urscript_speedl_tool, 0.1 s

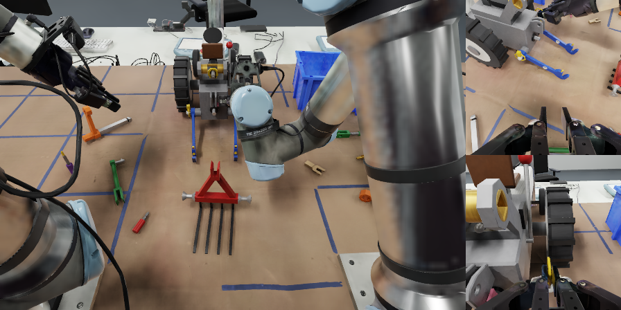R 27 444 689, -5 50 87, 100 1 5, 9. L -270 351 524, 55 80 24, 43 -3 -90, 22. Camera 562, 1 70 71, 100 -1 0

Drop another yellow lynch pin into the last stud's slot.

speedl(in_tool([-0.004, 0.000, 0.004, 0.00, 0.00, 0.00]), a=5) # right
rq_move(255) # right
speedl(in_tool([0.000, 0.000, 0.000, 0.00, 0.00, 0.00]), a=5) # left
rq_move(190) # left
